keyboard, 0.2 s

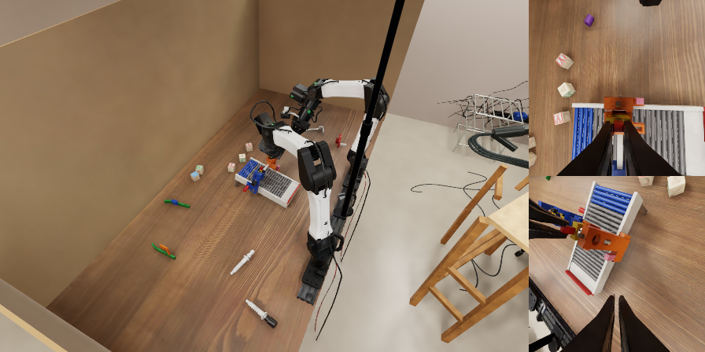R 123 858 1075, -48 78 -41, -5 44 90, 5. L 35 861 978, 7 83 56, 85 24 -46, 9. Camera 1046, 0 72 70, 100 0 0

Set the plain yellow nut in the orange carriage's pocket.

R> x1 L> a1 f5 s2 k1 x9
